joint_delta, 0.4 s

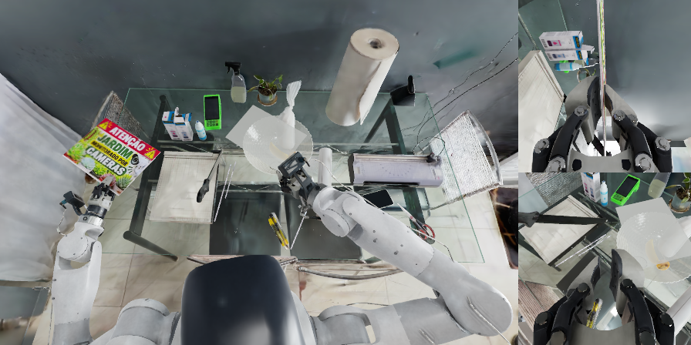R joints -120 30 136 -127 29 11 21, 443 -87 341, 67 64 -39, 69 -72 -1, 10. L joints 126 -44 -128 -112 -56 9 -14, 449 496 249, 100 -9 -2, 2 -1 100, 2. Camera 77 -32 1069, 45 1 -90, 3 -100 0

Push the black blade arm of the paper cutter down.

R452605554537551512466490 L500500500500500500500498
